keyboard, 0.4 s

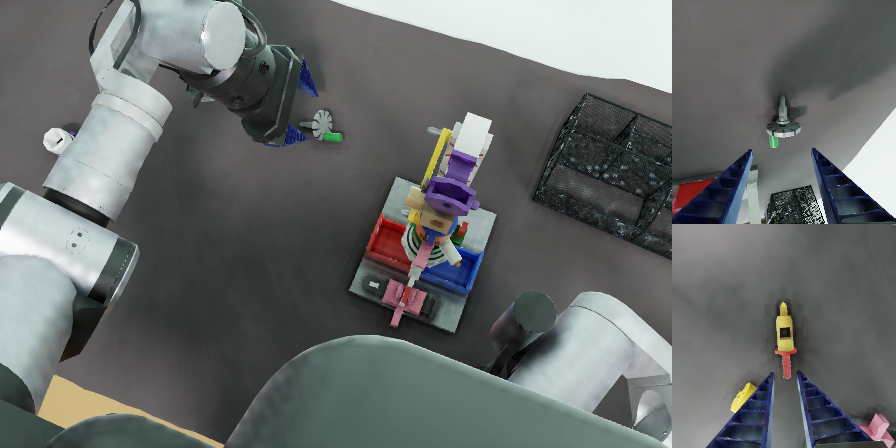R 197 840 57, 0 99 -12, -100 1 8, 25. L -41 823 445, 39 91 15, 22 -25 95, 61. Camera 892, 0 95 33, 100 0 0

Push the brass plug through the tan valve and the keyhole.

R> d1 x1 L> d2 f4
